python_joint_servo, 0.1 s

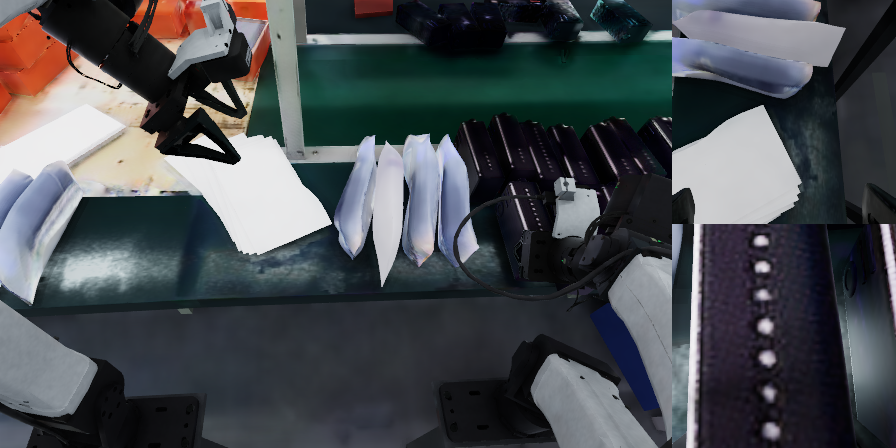R joints -31 48 19 -28 -15 -19, 208 -336 68, 59 -6 -80, -12 -99 -1, 47. L joints -12 94 95 -81 38 75, 289 94 254, -1 -63 -78, -100 0 1, 79. Camera -74 -10 571, 57 -4 -82, -5 -100 1
right.servo_j([-0.541, 0.836, 0.337, -0.484, -0.254, -0.337])
right.gripper.move(0.047)
left.servo_j([-0.207, 1.645, 1.653, -1.422, 0.664, 1.315])
left.gripper.move(0.079)

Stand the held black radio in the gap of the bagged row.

right.servo_j([-0.527, 0.782, 0.596, -0.766, -0.254, -0.328])
right.gripper.move(0.003)
left.gripper.move(0.080)
